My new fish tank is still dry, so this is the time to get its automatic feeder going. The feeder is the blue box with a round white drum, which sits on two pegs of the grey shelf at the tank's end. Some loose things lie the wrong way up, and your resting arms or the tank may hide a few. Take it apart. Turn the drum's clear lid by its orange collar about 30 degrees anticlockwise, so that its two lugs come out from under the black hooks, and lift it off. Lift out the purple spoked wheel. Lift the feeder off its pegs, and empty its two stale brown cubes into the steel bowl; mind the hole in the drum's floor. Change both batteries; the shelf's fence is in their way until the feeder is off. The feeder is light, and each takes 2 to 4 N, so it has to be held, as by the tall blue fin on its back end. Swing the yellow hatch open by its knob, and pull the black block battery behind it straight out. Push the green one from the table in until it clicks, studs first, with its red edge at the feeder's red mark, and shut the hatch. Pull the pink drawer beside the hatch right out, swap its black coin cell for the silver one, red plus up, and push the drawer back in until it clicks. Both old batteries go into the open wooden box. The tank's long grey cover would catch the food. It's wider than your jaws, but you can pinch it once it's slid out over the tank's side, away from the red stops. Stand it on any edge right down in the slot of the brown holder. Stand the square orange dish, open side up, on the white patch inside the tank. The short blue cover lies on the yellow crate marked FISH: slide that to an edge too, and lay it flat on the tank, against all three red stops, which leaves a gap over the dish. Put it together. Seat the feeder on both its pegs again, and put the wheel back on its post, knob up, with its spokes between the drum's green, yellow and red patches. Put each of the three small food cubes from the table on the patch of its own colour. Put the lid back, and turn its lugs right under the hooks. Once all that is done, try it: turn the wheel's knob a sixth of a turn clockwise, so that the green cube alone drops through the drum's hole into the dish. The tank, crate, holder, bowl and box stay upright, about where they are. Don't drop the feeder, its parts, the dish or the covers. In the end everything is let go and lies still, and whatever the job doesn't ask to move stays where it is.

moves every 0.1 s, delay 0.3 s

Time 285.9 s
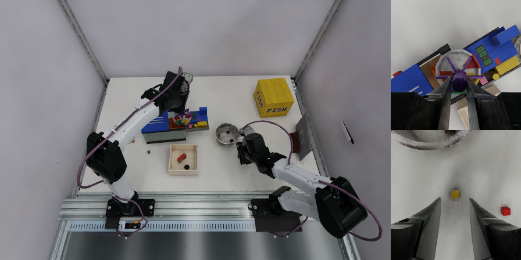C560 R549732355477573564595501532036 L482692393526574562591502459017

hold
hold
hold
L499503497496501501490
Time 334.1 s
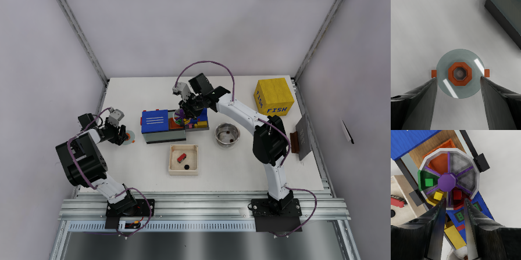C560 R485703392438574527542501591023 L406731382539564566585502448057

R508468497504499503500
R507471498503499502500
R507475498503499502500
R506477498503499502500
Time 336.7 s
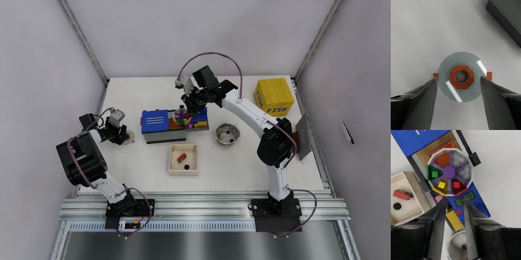C560 R488693391436571529541499591023 L407732383539563567585505447057

L502513500497498498500
L503513499496499498500
L502513498496499498500
L502511498497499498500
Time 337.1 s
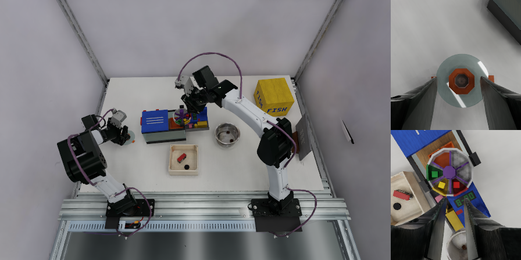C560 R488693391436571529541499591023 L407734384539562568584505447057

L501508498497498499500
L501507499498498499500
L501507499497499499500
L501506499498499498500
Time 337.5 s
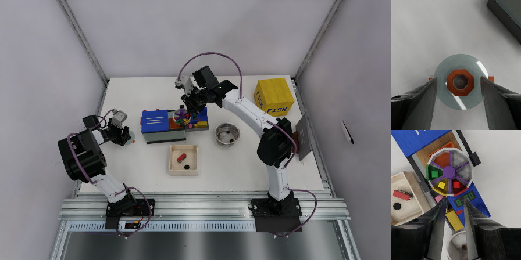C560 R488693391436571529541499591023 L408736384539563567584504446057

L500506499
L500504499
hold
hold
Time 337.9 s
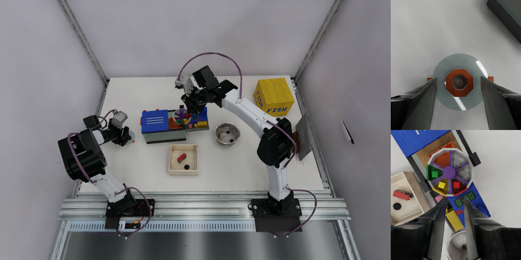C560 R488693391436571529541499591023 L408737384540563566585503447057

hold
L499500500500500500460
L499500500500500500460
L499500500500500500460
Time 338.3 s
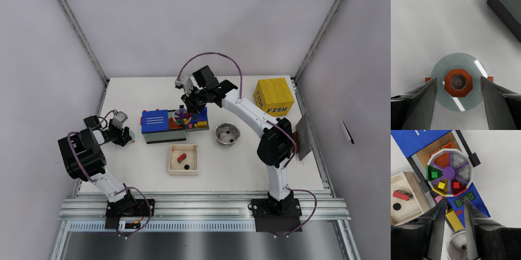C560 R487693391436571530541499591023 L408738384540564566585502447057

L500500500500500500463
L500500500500500500463
L500499500500500500463
hold
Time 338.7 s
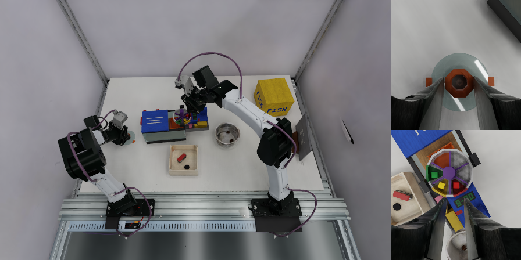C560 R487693391436571530541499591023 L408738384540564566585502447038

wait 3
R511496499501505501500 L502491496498500499490
R521492499503510501500 L504483492496500498490
R545488490504519502500 L506469489495500498490
R564475484506526504500 L506456489495500497490
R579464479508532505500 L504433493497501498490
R584459479509535506500 L504419494
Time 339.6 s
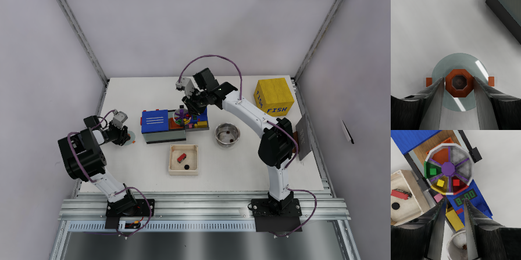C560 R490696390438573531544499590023 L409737383540565565585500447038

R584466478508536506500 L506410493
R585478475505536504500 L509408490498502498490
R586486473503535503500 L522412493499504497490
R586488471502535503500 L535417496501507497490
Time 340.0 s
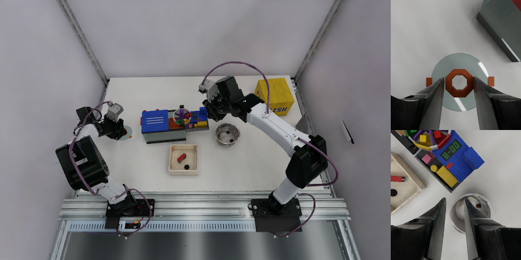C560 R513688381447569550566496575023 L408719383541565564585499447038

R587490468501535503500 L559434500503511496490
R586492465499534502500 L573447504506513496490
R584494465499533502500 L583465505506513494490
R582496464498532502500 L584474507507513494490
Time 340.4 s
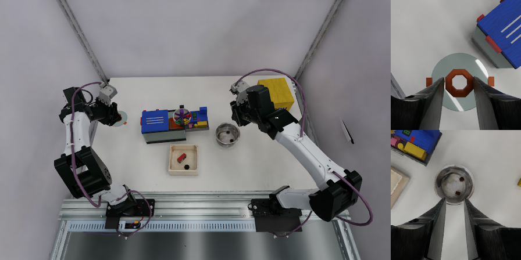C560 R542680373466561571589496546023 L414690386544562565582502443038

R576499466497530502500 L582479511509511494490
R568500468497527502500 L581483512510511494490
R552503474497521502500 L581486512509511494490
R539505479497516502500 L581485514509511494490
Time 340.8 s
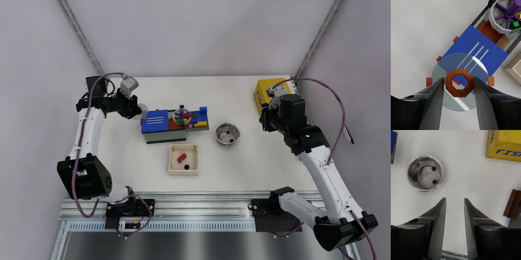C560 R564673366486556582598498519023 L439684387557558557571499430038

R525506485497510502500 L575488515508510494490
R517507488496507502500 L569491516507509495490
R511507491496504502500 L545493516508507495490
R508506492497503501500 L527493516510505495490
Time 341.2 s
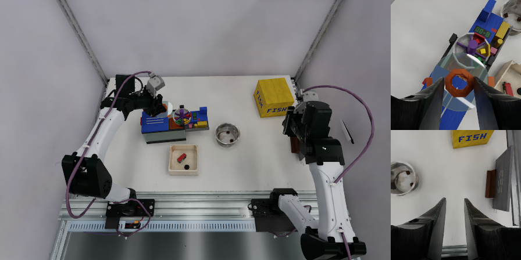C560 R583670360506553584600499493023 L466683387569553549558499419038

R504505494497501501500 L510495514509502496490
R502504495 L504501511507500497490
R500504495 L502507506504501498490
R500504495 L502508503
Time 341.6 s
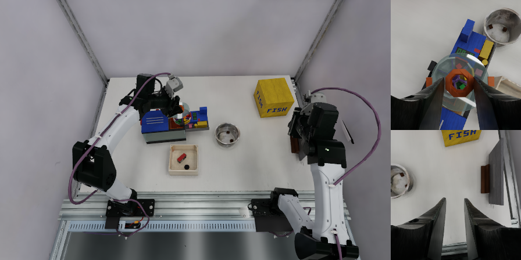C560 R587671358511554583599501487023 L481686389575550543550499414038

R500504496 L502503504503501498490
R500504496 L502498504503501498490
R500503497 L502495505504501498490
R500502498 L502495504503501498490
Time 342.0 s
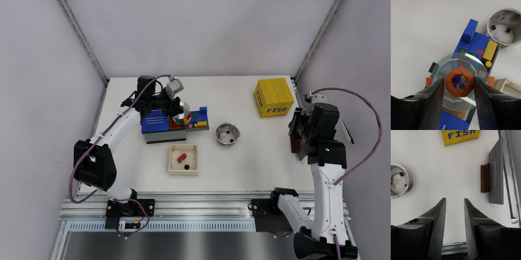C560 R587671358510555583599501487023 L481690390575550543550499414038

L502495504503501498490
L502495504503501498490
L502495503503501498490
L501496502
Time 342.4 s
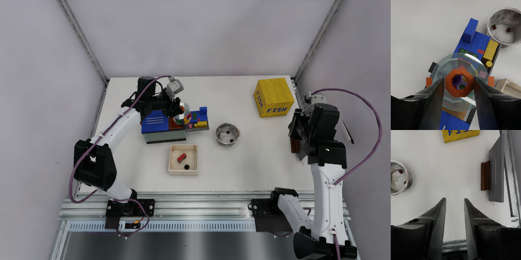C560 R587672357510556582599501488023 L481690390575549544550500414038

L500498501
hold
hold
hold
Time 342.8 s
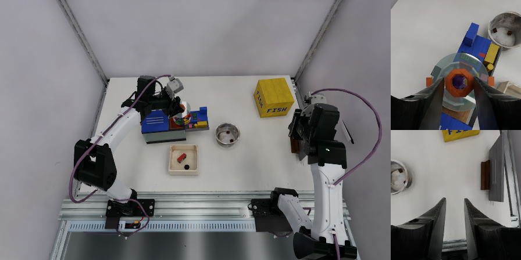C560 R587672357510557582599501488023 L482689391576547545550501413038

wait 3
L500503500
L500506502
L500506502
L499506503
L499508503
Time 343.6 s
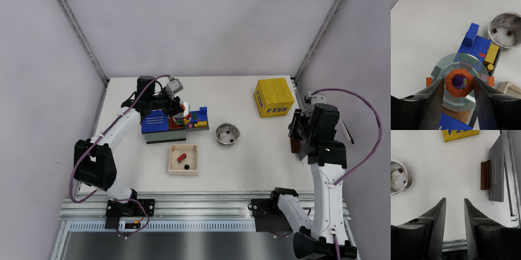C560 R587672357510557582599501488023 L482689391577547544550501413038

L499507502500499500490
L499507502
L499506502
L499504502
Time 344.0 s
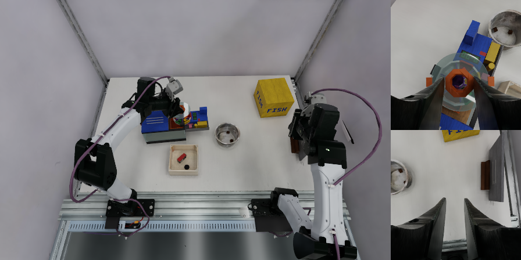C560 R587672357510557582599501488023 L481691391576547544550501413038

L499503502
L500501503
L500501502
L500501502
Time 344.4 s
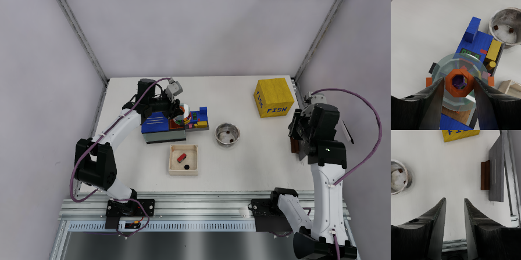C560 R587672357510557582599501488023 L481693391576547544550501413038

L500501502
hold
hold
hold
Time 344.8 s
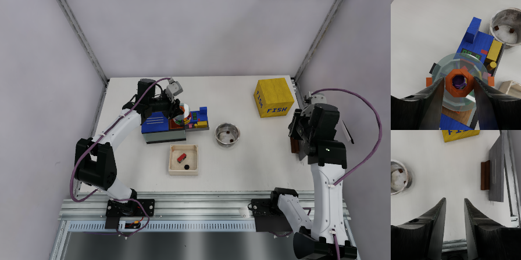C560 R587672357510556582599501488023 L481693391576547545550501413038

hold
L501501501
L502501502
L502503502499499502490
L503505502498499502490
L502506501496499505490
